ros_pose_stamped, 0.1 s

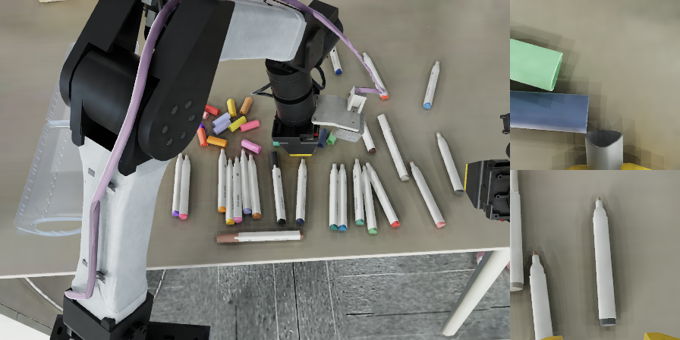R 236 -149 116, 74 10 -67, 13 -99 0, 30. L 339 91 13, -1 -17 -99, -100 6 0, 11. Camera -79 110 606, 52 8 -85, 8 -100 -4
right_pose: {position: {x: 0.2356, y: -0.1490, z: 0.1162}, orientation: {x: -0.911, y: -0.057, z: -0.408, w: 0.027}}
right_gripper: {position: 0.0297}
left_pose: {position: {x: 0.3394, y: 0.0905, z: 0.0128}, orientation: {x: 0.684, y: -0.725, z: 0.059, w: 0.062}}
left_gripper: {position: 0.0108}

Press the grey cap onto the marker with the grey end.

right_pose: {position: {x: 0.2699, y: -0.1453, z: 0.0921}, orientation: {x: -0.911, y: -0.061, z: -0.407, w: 0.026}}
right_gripper: {position: 0.0306}
left_pose: {position: {x: 0.3383, y: 0.0905, z: 0.0166}, orientation: {x: 0.684, y: -0.725, z: 0.059, w: 0.062}}
left_gripper: {position: 0.0000}
